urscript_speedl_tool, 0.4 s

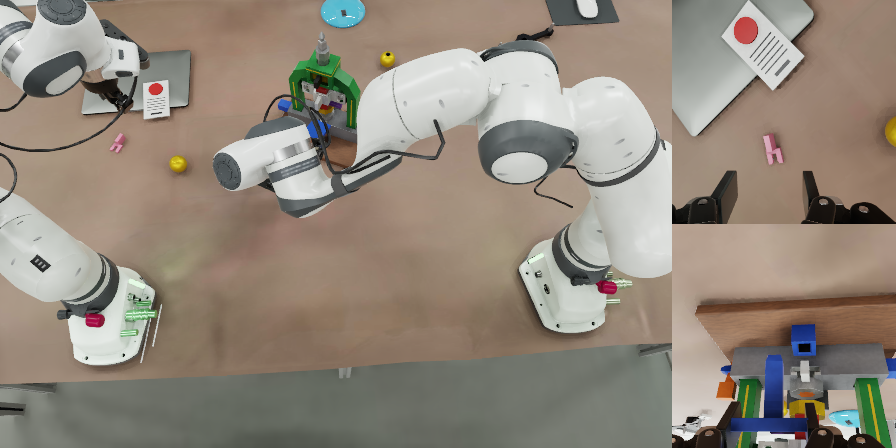R -68 917 643, 37 65 67, -89 3 46, 49. L -531 853 699, -22 95 22, 77 31 -56, 49. Camera 1057, -1 91 41, 100 1 0

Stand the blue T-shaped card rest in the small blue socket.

speedl(in_tool([0.000, 0.047, 0.113, -0.21, -0.44, -0.08]), a=5) # right
rq_move(232) # right
speedl(in_tool([-0.092, -0.079, 0.035, -0.18, -0.27, -0.07]), a=5) # left
rq_move(112) # left
